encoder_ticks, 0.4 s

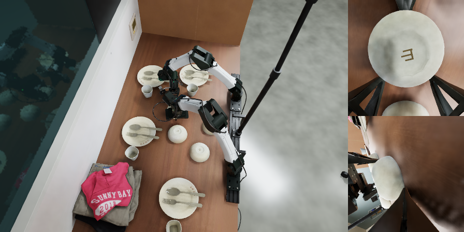R joints -8 144 103 -74 -48 -32, 390 -173 10, -19 77 -61, 13 -59 -79, 0. L joints -38 130 94 -43 8 37, 360 -57 14, 7 -25 -97, -97 -25 0, 89. Camera 255 695 1252, 8 -52 -85, -99 -16 0
1956,3682,3215,1204,1506,1687,0,1617,3533,3118,1563,2144,2475,89

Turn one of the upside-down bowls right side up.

1971,3673,3207,1211,1509,1688,0,1604,3510,3156,1549,2193,2476,89
